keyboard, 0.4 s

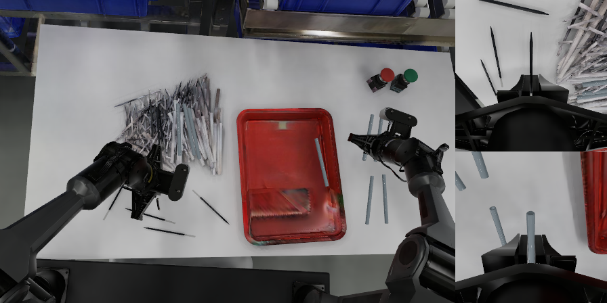R 483 804 214, 10 93 35, -96 -1 29, 8. L -55 804 92, 21 98 -7, 24 2 97, 2. Camera 863, 13 97 22, 99 -14 0

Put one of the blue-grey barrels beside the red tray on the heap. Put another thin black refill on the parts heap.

R> a2 w1 x8 L> d1 f1 w2 x2
